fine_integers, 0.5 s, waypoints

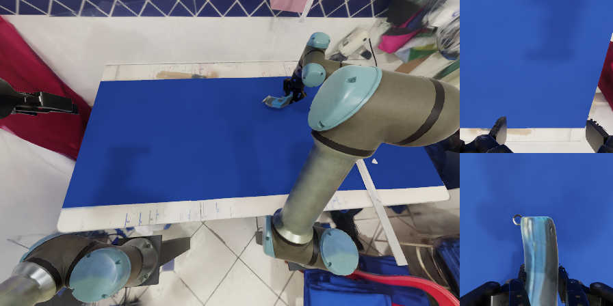R 679 -386 59, -1 1 -100, -85 -53 0, 35. L 371 381 411, 46 0 -89, 1 100 0, 88. Camera 79 -1 763, 40 -7 -91, -8 -100 4
67913,-38623,5868,-27414,15299,120,3457,37148,38111,41103,122,26621,12,8758

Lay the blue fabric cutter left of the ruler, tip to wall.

65949,-41706,10760,-27274,15515,95,14,37149,38111,41106,122,26620,12,8760
